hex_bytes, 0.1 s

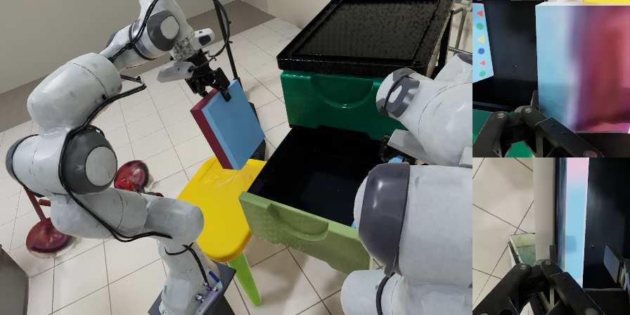R 262 708 646, -33 94 13, -77 -34 53, 53. L -185 523 882, 25 97 -6, -80 25 54, 80. Camera 1457, -16 65 75, 97 24 0

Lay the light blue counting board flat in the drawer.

8147F98608008008006548008008008008008008A4
